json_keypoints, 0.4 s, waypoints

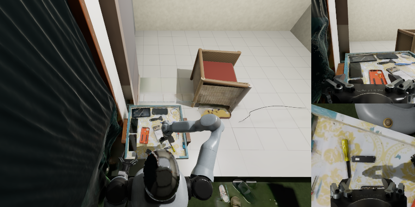R 413 -86 54, 0 1 -100, -30 95 1, 75. L 294 205 176, 95 -14 -28, -15 -99 1, 101. Camera -81 30 1390, 57 -2 -82, -2 -100 1
{"right": {"points": [412.0, -87.6, 174.1, 426.8, -131.4, 53.5, 398.4, -40.5, 54.7]}, "left": {"points": [180.6, 222.5, 210.1, 285.6, 145.6, 176.7, 303.3, 265.3, 175.9]}}

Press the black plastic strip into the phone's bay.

{"right": {"points": [371.5, -110.4, 153.8, 384.5, -153.8, 32.8, 357.5, -61.7, 35.0]}}
